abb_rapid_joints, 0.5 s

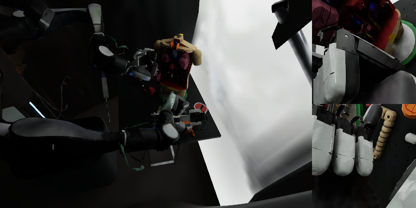R joints -31 -64 93 -77 60 -60, 552 -218 90, 26 0 -97, -6 -100 -1, 52, tips 50 118 76, 54 42 81, 28 80 14, 41 79 -2, 54 79 -14. L joints 9 -93 53 59 87 121, 478 56 243, 52 85 7, 54 -27 -80, 0, tips 39 -86 69, 38 -59 71, 23 -73 15, 37 -72 0, 52 -72 -12. Camera 352 -564 630, 14 64 -76, 97 -23 -2
T_ROB_R: MoveAbsJ [-30.7,-63.6,92.9,-76.8,59.7,-60.1], vmax, fine, tool0;
T_ROB_R: g_MoveTo 51.7;
T_ROB_R: Set_thumb [49.9,117.7,76.0];
T_ROB_R: Set_index [53.8,42.4,81.1];
T_ROB_R: Set_middle [27.6,80.0,14.3];
T_ROB_R: Set_ring [40.7,78.9,-1.8];
T_ROB_R: Set_little [54.1,78.8,-14.1];
T_ROB_L: MoveAbsJ [8.8,-92.7,53.0,58.9,86.7,121.1], vmax, fine, tool0;
T_ROB_L: g_MoveTo 0.0;
T_ROB_L: Set_thumb [39.1,-85.8,69.4];
T_ROB_L: Set_index [37.7,-59.4,70.7];
T_ROB_L: Set_middle [23.3,-72.7,15.0];
T_ROB_L: Set_ring [37.4,-72.3,0.4];
T_ROB_L: Set_little [52.5,-72.2,-12.1];

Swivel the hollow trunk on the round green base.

T_ROB_R: MoveAbsJ [-30.7,-63.7,92.9,-76.7,59.7,-60.1], vmax, fine, tool0;
T_ROB_R: g_MoveTo 57.9;
T_ROB_R: Set_thumb [50.1,116.9,75.8];
T_ROB_R: Set_index [53.8,43.3,80.9];
T_ROB_L: MoveAbsJ [8.6,-82.5,49.2,59.7,76.0,127.4], vmax, fine, tool0;
T_ROB_L: Set_index [37.7,-59.5,70.6];
